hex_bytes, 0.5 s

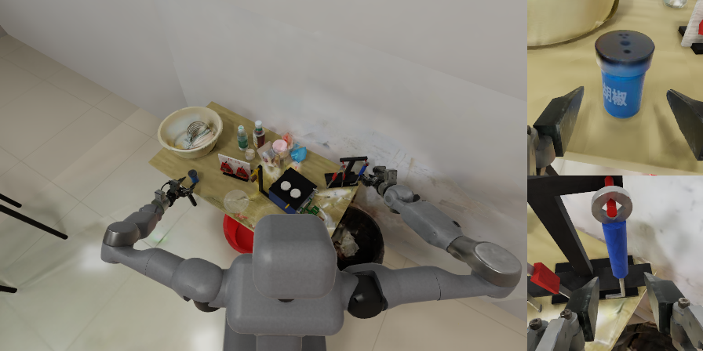R 485 1107 648, -6 69 72, 100 1 8, 41. L -408 1243 704, 41 38 83, 90 0 -44, 70. Camera 1292, -1 86 51, 100 1 0

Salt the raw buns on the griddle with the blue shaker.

80080080080080080086B8038028E97FD7FD806337
